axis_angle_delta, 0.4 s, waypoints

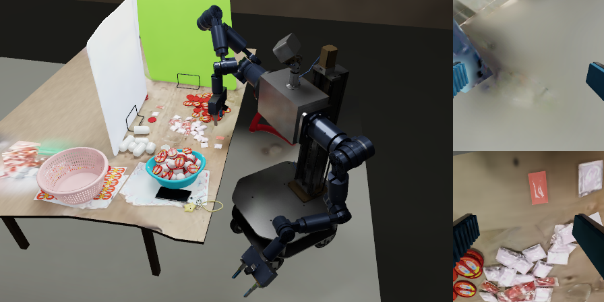R 290 -310 113, -2 -1 -100, 75 67 -2, 70. L 567 424 -198, 73 2 -69, 2 -100 -1, 92. Base. Head -52 41. Camera 1003 1107 1266, -36 -67 -66, -88 47 0

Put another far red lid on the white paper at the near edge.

right position: 1.0 -5.2 -1.9; rotation: -0.02 0.10 -0.99 21.1; gripper: 7.1
left position: 0.0 0.0 0.0; rotation: 0.20 0.16 -0.97 0.1; gripper: 9.2
head: 0.1 -0.1
